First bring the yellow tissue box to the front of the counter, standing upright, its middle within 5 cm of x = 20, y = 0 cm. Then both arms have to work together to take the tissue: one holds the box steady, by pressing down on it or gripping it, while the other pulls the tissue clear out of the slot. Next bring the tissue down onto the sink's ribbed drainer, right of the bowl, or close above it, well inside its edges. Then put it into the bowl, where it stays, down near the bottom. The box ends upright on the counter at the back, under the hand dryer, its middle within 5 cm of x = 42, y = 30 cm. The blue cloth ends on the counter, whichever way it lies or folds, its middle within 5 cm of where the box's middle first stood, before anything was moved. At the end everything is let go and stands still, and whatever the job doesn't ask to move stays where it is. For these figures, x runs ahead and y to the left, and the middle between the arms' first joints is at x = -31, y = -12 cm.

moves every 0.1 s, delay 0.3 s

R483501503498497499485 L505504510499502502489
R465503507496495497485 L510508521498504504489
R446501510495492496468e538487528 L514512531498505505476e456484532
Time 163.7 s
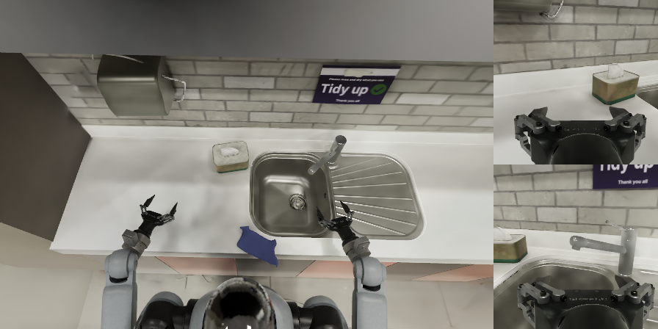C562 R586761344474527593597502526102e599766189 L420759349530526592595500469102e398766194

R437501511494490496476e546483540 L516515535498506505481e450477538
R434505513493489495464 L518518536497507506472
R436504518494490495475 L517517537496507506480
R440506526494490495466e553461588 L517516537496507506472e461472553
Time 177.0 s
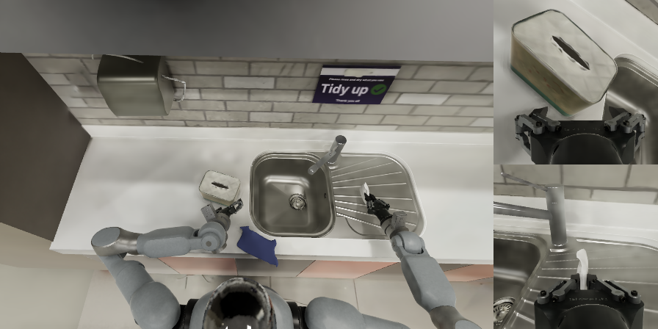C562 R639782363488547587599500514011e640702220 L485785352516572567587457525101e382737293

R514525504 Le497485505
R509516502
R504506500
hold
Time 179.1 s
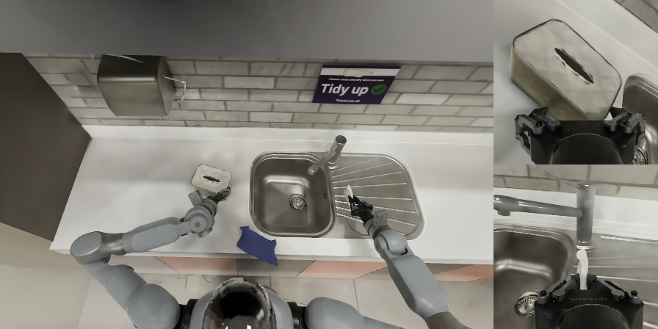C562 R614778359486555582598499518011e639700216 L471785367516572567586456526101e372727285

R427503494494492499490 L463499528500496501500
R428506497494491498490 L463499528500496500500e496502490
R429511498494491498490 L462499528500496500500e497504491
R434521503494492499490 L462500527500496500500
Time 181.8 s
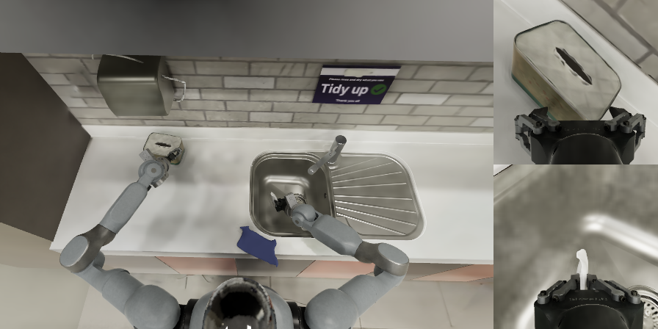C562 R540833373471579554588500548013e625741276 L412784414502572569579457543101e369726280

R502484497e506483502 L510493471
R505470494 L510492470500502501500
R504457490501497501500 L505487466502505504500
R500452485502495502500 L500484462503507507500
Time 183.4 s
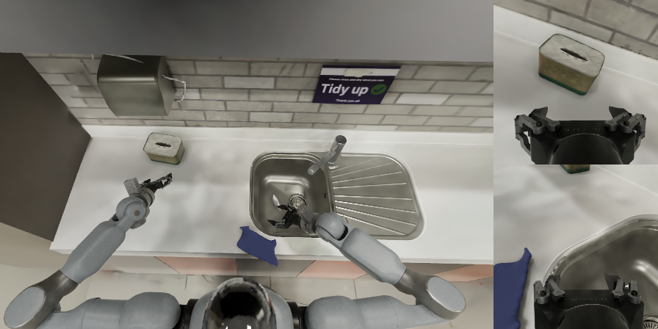C562 R529782336439569539555501583075e641715247 L408767377504565576596475516101e357707242

R480500445501490502515
R484501453501492502509
R490499473500495502506
R497500489
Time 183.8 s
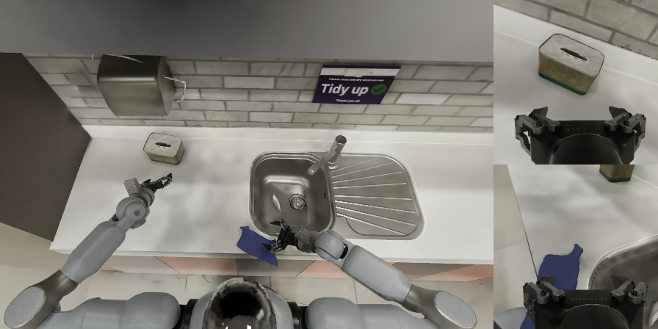C562 R519781313431565530540500592094e642712238 L408767377504565576595475516101e357707242

hold
hold
hold
R499509502
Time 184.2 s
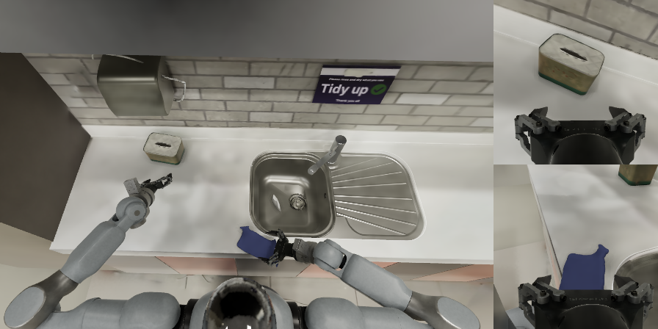C562 R516781304428564526534500594101e642711235 L408767377504565576595475516101e357707242

R498518503
R498522501
R497519500
R496518501
R496517501
R496517500
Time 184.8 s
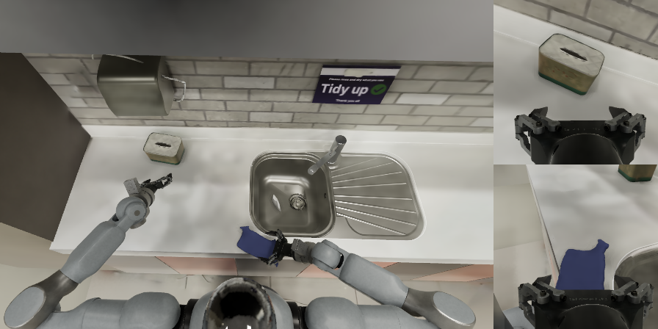C562 R515787305428564527535500594101e642712238 L408767377504565576595475516101e357707242

R496517500
R497511500500500499460
R499505500500500499460
R499501499500500500460
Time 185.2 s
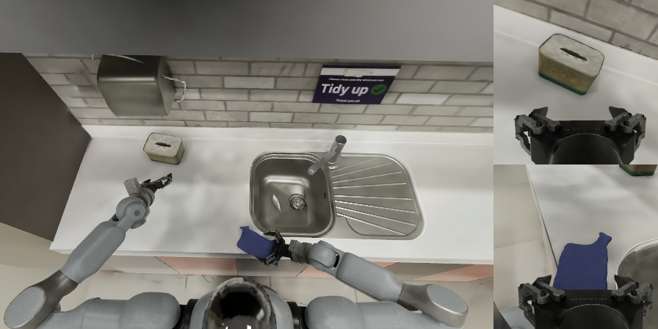C562 R514793306428564527535500594101e641715242 L408767377504565576595475516101e357707242

R499501499500500500460
R500501499500500500460
R500501499500499500460
R501501500500500500460
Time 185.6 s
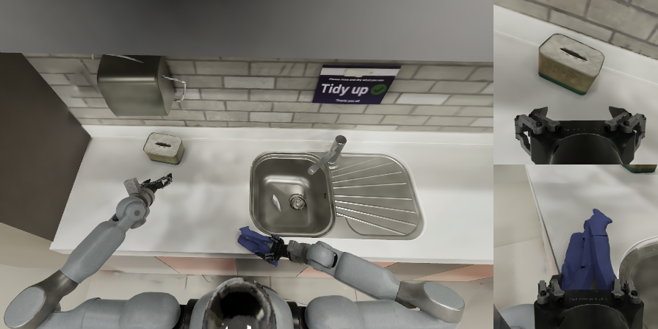C562 R513795306428564527535500594058e641716244 L408767377504565576595475516101e357707242

R501501500500500500460
R500501500500500500460
hold
hold
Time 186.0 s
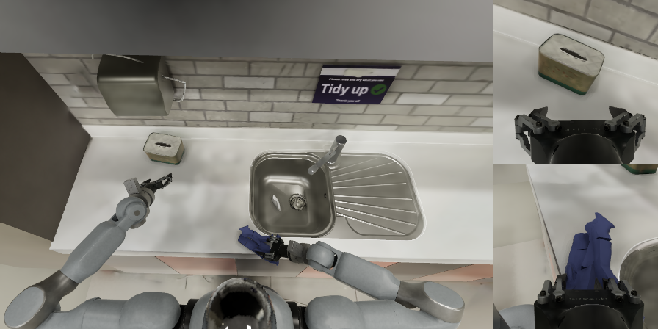C562 R513795306428564527534500594049e641716244 L408767377504565576595475516101e357707242

hold
hold
hold
hold
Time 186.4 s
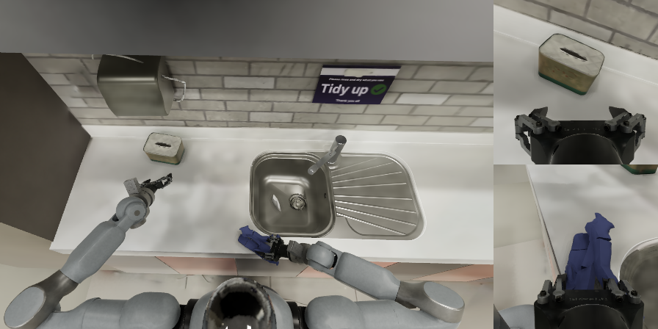C562 R513795306428564527534500594049e641716244 L408767377504565576595475516101e357707242

hold
R499486506
R497471511
R491461524
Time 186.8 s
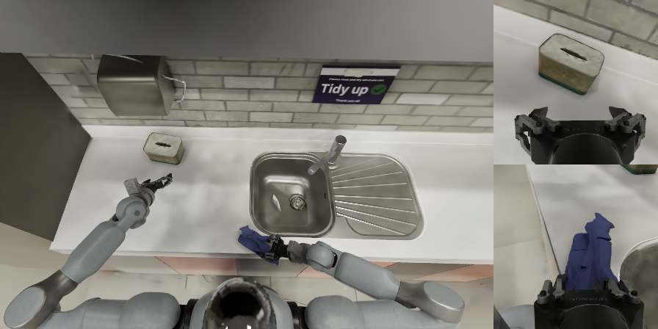C562 R513795306428564527534500594049e641716244 L408767377504565576595475516101e357707242

R486459531502500501460
R481471547502501501460
R478482560503502501460
R477491566502503501490
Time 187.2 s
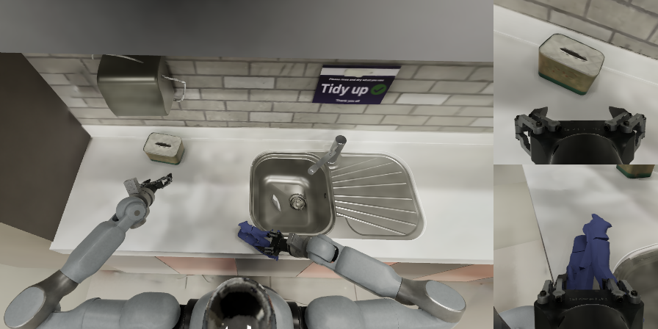C562 R512786311429565526535502594048e641716247 L408767377504565576595475516101e357707242

R477493566502503501490
R477494567501503501490
R477493567501503501490
R477493567501503501490
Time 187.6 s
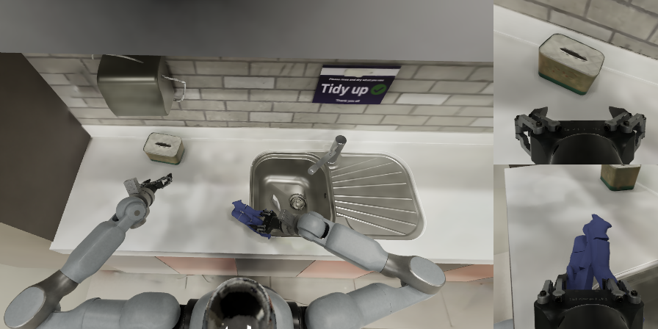C562 R505781333429565529538501592048e635722267 L408767377504565576595475516101e357707242

R477493566501503501490
R477493567501504501490
R478493567501504501490
R478493566501503501490e462488538
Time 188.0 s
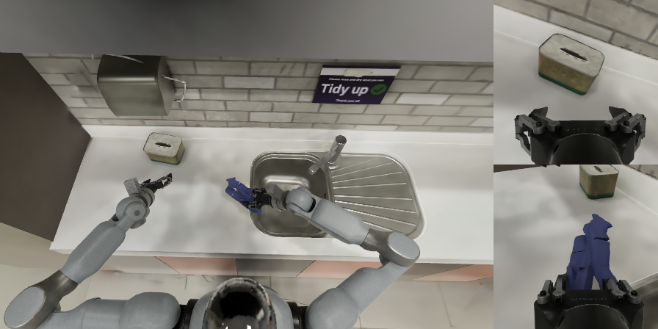C562 R497781359430564532542500591048e624725286 L408767377504565576595475516101e357707242

R478493567502503501490e459484537
R480497561501503500490
R481502554501503501490
R486507539
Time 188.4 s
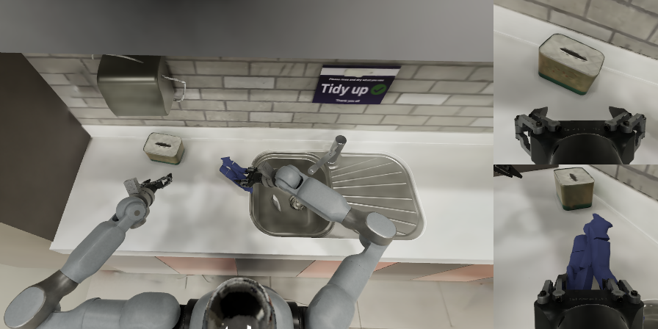C562 R489780385431564535546500589048e610725302 L408767377504565576595475516101e357707242

R490511526
R491517517e481498510
R490519513e482498509
R492519511
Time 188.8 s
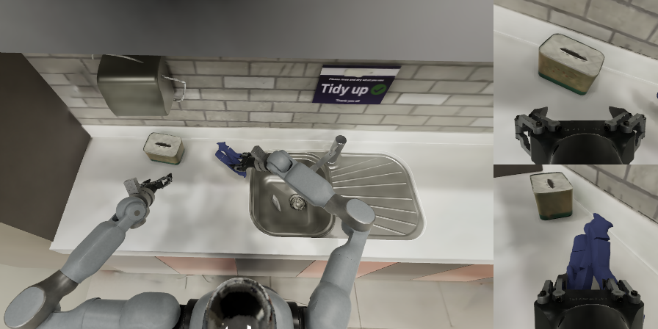C562 R483783404432563538548499588048e597723312 L408767377504565576595475516101e357707242

R492517511
R494511506
R497502502
R498498500
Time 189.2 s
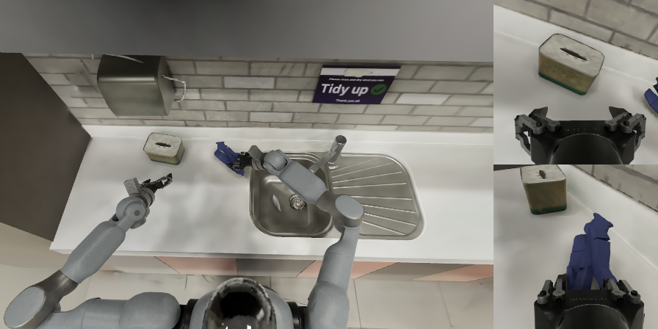C562 R480791409432563538549499587048e590724315 L408767377504565576595475516101e357707242

R498498499
R498498499
R498498499
R498499499
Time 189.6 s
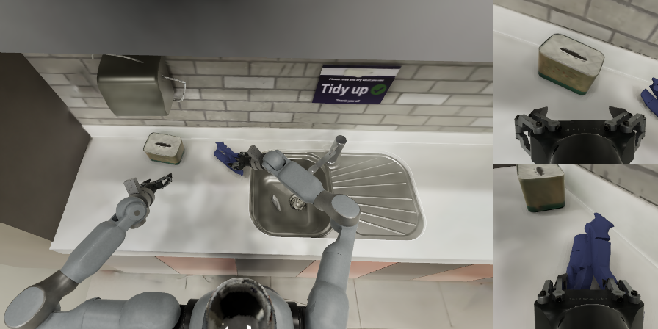C562 R479793410432563538549500587048e588725316 L408767377504565576595475516101e357707242

hold
hold
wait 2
R500499500500501500540
R500499500500501500540
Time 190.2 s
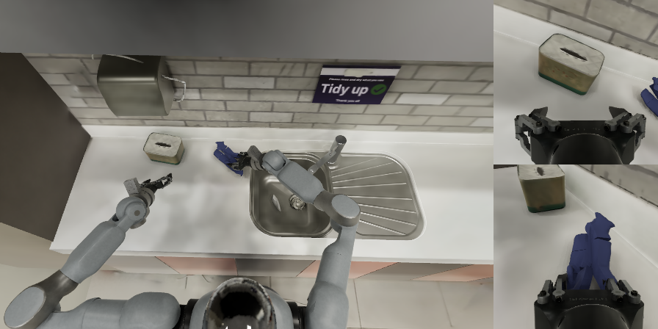C562 R479793410432563538548500587048e588726316 L408767377504565576595475516101e357707242

R500499500499500500540
R501497501499500500532
R502496502500501500518
R501495502501500500509
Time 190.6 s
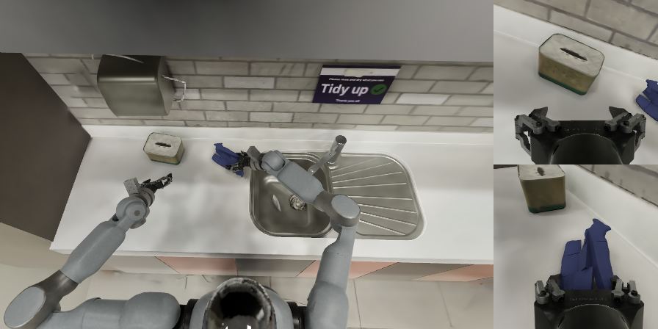C562 R479793410432563538549500587077e588726316 L408767377504565576595475516101e357707242

R504482499e507484500
R509468498e514477499
R514458497
R515457494501502500500
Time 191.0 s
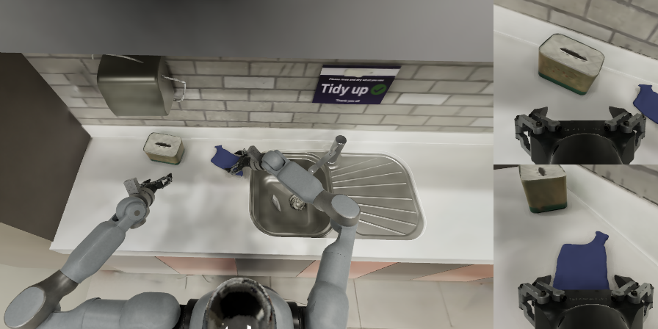C562 R478792409432563537548501588101e589724315 L408767377504565576595475516101e357707242

R523461481501504501500
R529465469502506502500
R537472457502508502500
R537475449502508503500e555488458
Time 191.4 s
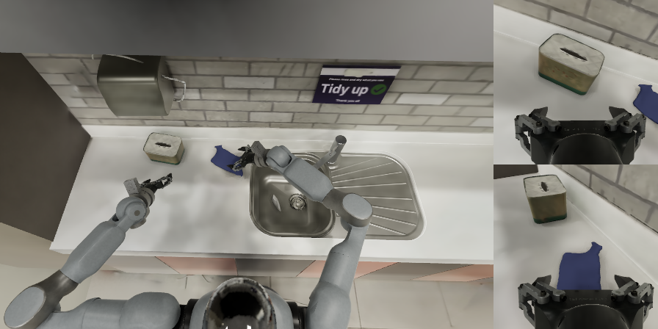C562 R484778406433563539550500587101e597717312 L408767377504565576595475516101e357707242

R532480452501506503500e546485460
R528484459501505501500
R514489478501503500500
R504494491
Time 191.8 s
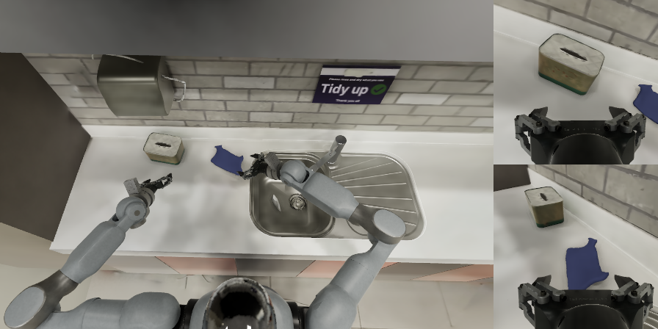C562 R498768391436560548560501580101e616714299 L408767377504565576595475516101e357707242

R500496500
R501497501
R501497501
R501498501
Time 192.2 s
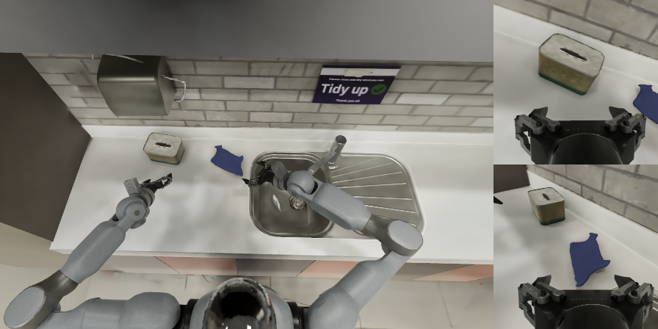C562 R503765382437559550563500578101e623712291 L408767377504565576595475516101e357707242

hold
hold
hold
hold
hold
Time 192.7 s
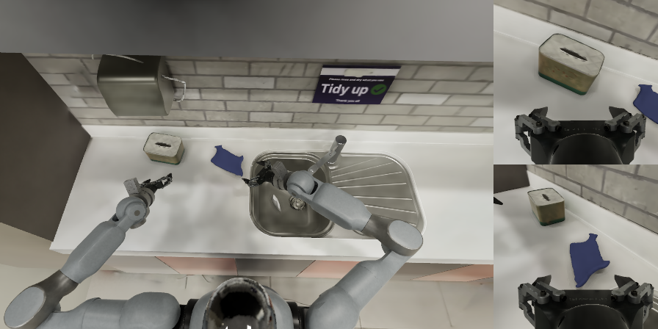C562 R503765382437559551563500578101e623712291 L408767377504565576595475516101e357707242

hold
hold
hold
hold
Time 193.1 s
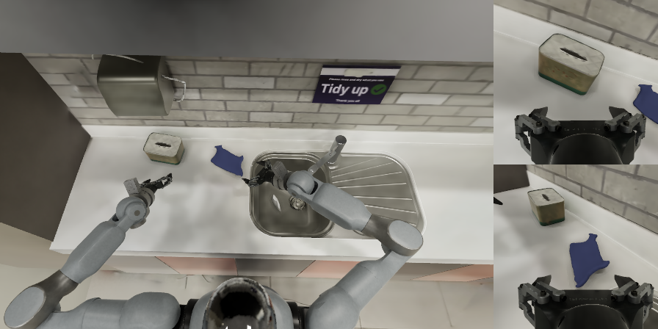C562 R503765382437559551563500578101e623712291 L408767377504565576595475516101e357707242

hold
hold
hold
hold
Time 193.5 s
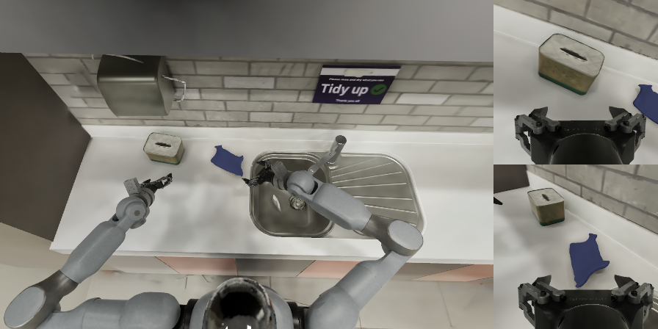C562 R503765382437559551563500578101e623711291 L408767377504565576595475516101e357707242

done
